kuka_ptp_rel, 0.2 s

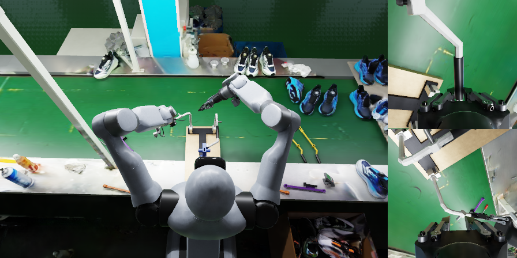R joints -118 -77 61 63 -61 25 53, 608 29 307, 1 67 -74, -88 36 32, 29. L joints 99 69 -45 -105 78 -19 -2, 582 194 225, 53 -4 -85, 77 46 45, 17. Camera -192 33 1330, 54 2 -84, 3 -100 -1

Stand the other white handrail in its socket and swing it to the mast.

L: PTP_REL {A1 0.74, A2 0.01, A3 0.00, A4 -0.01, A5 0.02, A6 0.36, A7 0.68}
L: GRIP(0.0)
